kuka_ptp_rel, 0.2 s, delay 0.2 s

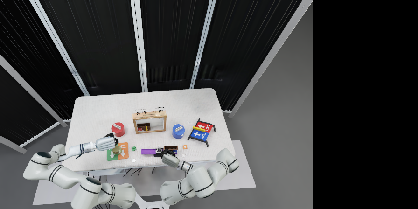R joints 26 -93 -13 -81 -118 77 -93, 278 -126 62, 74 3 -67, 5 99 10, 19, tips -15 98 107, -32 117 133, -29 87 77, -41 86 60, -60 81 54. L joints -33 -62 -7 -74 144 76 38, 351 227 160, 54 -9 -83, -18 -98 -1, 20, tips 16 95 109, 41 112 136, 36 84 80, 49 85 63, 64 81 53. Camera -121 -46 1233, 55 -2 -83, -6 -100 -1

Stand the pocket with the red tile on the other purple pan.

R: PTP_REL {A1 -0.13, A2 0.03, A3 -0.06, A4 -0.45, A5 -0.02, A6 -0.15, A7 -0.43}
R: GRIP(26.0)
L: PTP_REL {A1 -0.28, A2 -2.59, A3 -2.04, A4 -4.38, A5 -2.87, A6 -7.21, A7 5.05}
L: GRIP(18.0)
